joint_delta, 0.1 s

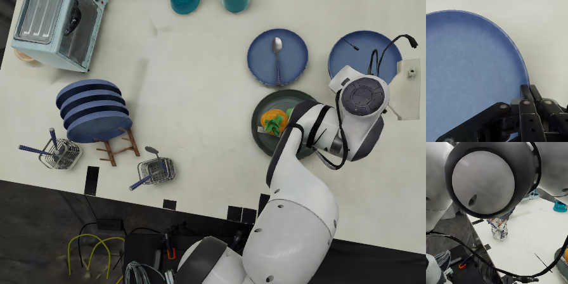R joints -38 46 -2 -79 -17 151 -115, 637 -550 134, 23 -42 -88, -97 -3 -24, 4. Camera 421 -205 926, 13 15 -98, -2 -99 -15

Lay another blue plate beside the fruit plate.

R492559489512471590465496
